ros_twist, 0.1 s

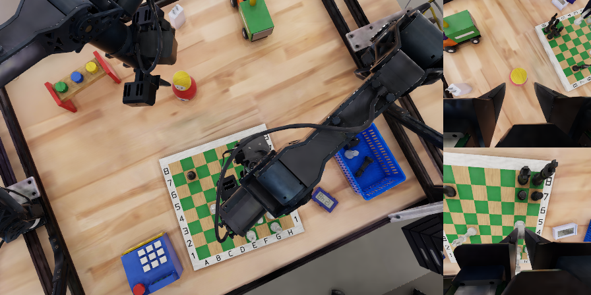R -149 -62 77, 0 0 -100, -5 -100 0, 9. L 139 26 133, -21 -37 -91, -87 49 0, 50. Camera -115 16 704, 10 -5 -99, -42 -91 0

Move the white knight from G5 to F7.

right_twist: {linear: {x: 0.016, y: 0.012, z: 0.101}, angular: {x: 0.05, y: 0.03, z: 0.03}}
right_gripper: {position: 0.000}
left_twist: {linear: {x: 0.000, y: 0.000, z: 0.000}, angular: {x: 0.00, y: 0.00, z: 0.00}}
left_gripper: {position: 0.049}
